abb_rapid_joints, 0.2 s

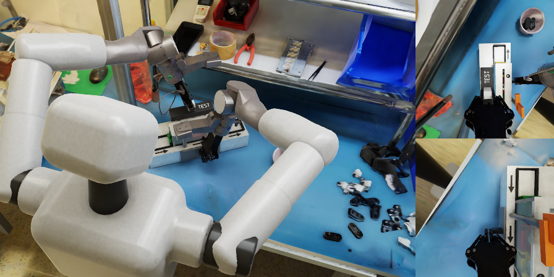R joints 96 24 -118 -78 34 5 63, 416 -47 46, -18 25 -95, 82 57 -1, 3. L joints -116 14 130 -72 -105 50 -21, 536 39 152, 17 -26 -95, -83 -56 1, 22. Camera -310 -292 1108, 60 19 -78, 31 -95 0
T_ROB_R: MoveAbsJ [95.8,23.9,-117.8,-77.7,33.6,4.6,63.2], vmax, fine, tool0;
T_ROB_R: g_MoveTo 3.2;
T_ROB_L: MoveAbsJ [-116.4,13.9,129.7,-72.2,-104.6,50.4,-21.2], vmax, fine, tool0;
T_ROB_L: g_MoveTo 21.9;

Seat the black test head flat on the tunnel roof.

T_ROB_R: MoveAbsJ [97.5,27.1,-117.8,-81.1,33.6,4.9,63.2], vmax, fine, tool0;
T_ROB_R: g_MoveTo 18.2;
T_ROB_L: MoveAbsJ [-118.5,13.9,129.5,-71.8,-104.3,52.0,-23.3], vmax, fine, tool0;
T_ROB_L: g_MoveTo 9.2;
